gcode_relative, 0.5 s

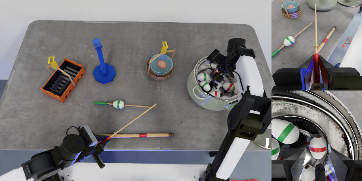R 483 -413 86, 29 -10 -95, 67 -69 27, 51. L 151 96 132, 47 -64 -61, -80 -60 0, 13. Camera -6 -1 852, 45 -1 -89, 1 -100 2

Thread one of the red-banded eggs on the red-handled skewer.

T1 G91 G1 X3.8 Y-1.8 Z-11.2 A0.0 B0.0 C0.0 S50.4
T2 G91 G1 X0.0 Y0.0 Z0.0 A0.0 B0.0 C0.0 S0.0
